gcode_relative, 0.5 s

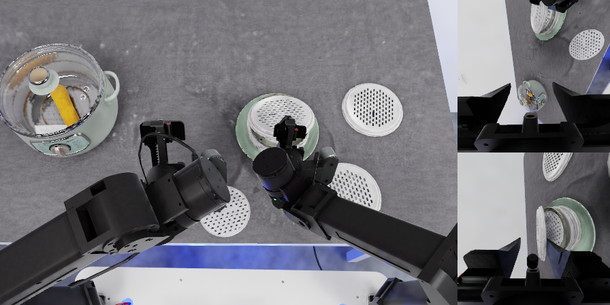R 354 -108 134, 92 -8 -39, -39 3 -92, 51. L 225 102 303, 71 4 -71, -71 -2 -71, 87. Camera -1 -3 884, 37 2 -93, 0 -100 -2

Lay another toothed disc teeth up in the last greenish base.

T1 G91 G1 X2.5 Y-0.5 Z-14.4 A1.7 B17.2 C0.2 S59.7
T2 G91 G1 X0.0 Y0.0 Z0.0 A0.0 B0.0 C0.0 S87.5
